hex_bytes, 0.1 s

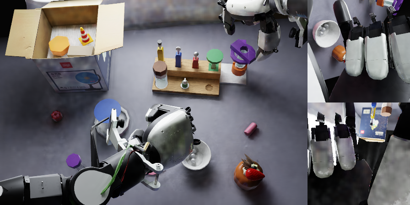R 155 569 447, -39 88 -29, 60 1 -80, 70, tips 37 120 70, 41 24 77, 22 73 5, 37 71 -9, 48 71 -25. L -50 615 265, -9 99 13, 91 2 41, 30, tips 44 -98 70, 44 -42 73, 22 -72 11, 34 -72 -3, 47 -70 -18. Camera 712, -7 88 47, 100 8 0

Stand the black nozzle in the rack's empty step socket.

8008008008008008002FE8008008008008008008008008008008008008008008007CD7C784F8158DD809B71800800800800800800800800800800800800800800800
